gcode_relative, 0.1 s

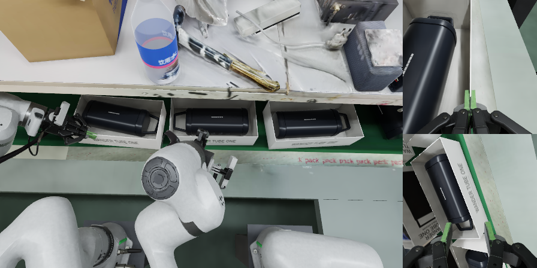R 285 -27 259, 44 -19 -88, -82 31 -48, 52. L 379 391 101, -8 -76 -64, -99 2 10, 3. Camera 62 -34 945, 37 1 -93, 3 -100 0

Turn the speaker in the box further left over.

T1 G91 G1 X0.2 Y-13.7 Z6.3 A-0.9 B-0.5 C-0.1 S51.5
T2 G91 G1 X1.2 Y-0.4 Z-2.2 A0.0 B-0.7 C0.2 S0.0
